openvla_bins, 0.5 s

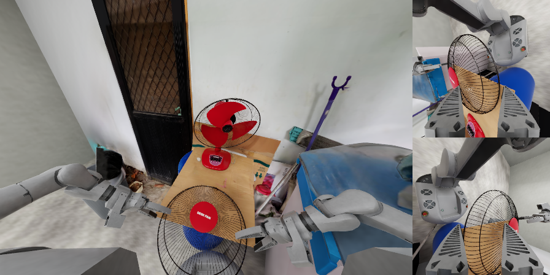R 172 442 487, -71 60 36, -70 -66 -27, 118. L -217 372 562, 69 59 42, -72 49 49, 119. Base. Camera 676, 0 -89 -46

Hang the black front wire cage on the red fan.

127 129 127 125 124 126 252 126 130 125 127 129 128 253 128 128 128
